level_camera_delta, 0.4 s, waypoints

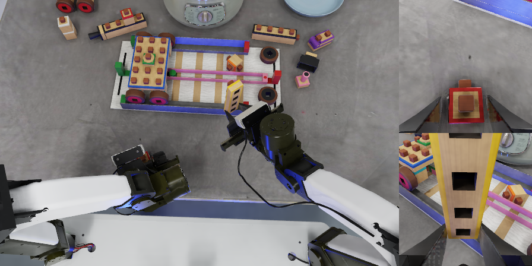R 76 686 316, -49 45 75, 83 -3 56, 31. L -148 771 217, -23 74 63, 92 -4 38, 43. Camera 795, -1 94 35, 100 1 0

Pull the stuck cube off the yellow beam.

R549517460448517486469 L510471476500500500501
